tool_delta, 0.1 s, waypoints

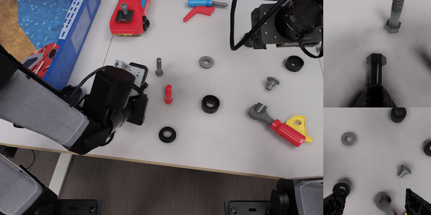R 206 363 385, -3 87 49, 100 0 5, 61. L -65 540 375, 27 61 74, 94 0 -35, 11. Camera 555, -1 85 53, 100 1 0

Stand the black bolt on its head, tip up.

R512471553501501497501 L500499484501488495489
